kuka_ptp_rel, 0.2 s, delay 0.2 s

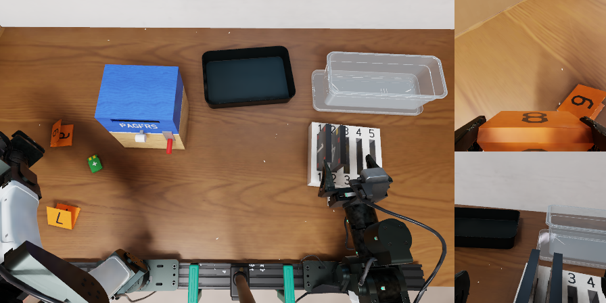R joints 6 1 1 -5 -1 -3, 243 -227 181, 99 10 -8, 10 -99 6, 91. L joints 44 81 45 -6 -2 -3, 276 537 154, 52 57 -64, 75 -67 1, 66. Camera 62 33 786, 32 0 -95, 1 -100 0

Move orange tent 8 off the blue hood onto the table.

L: PTP_REL {A1 2.58, A2 3.64, A3 -1.35, A4 5.78, A5 0.27, A6 0.23}
L: GRIP(60.8)
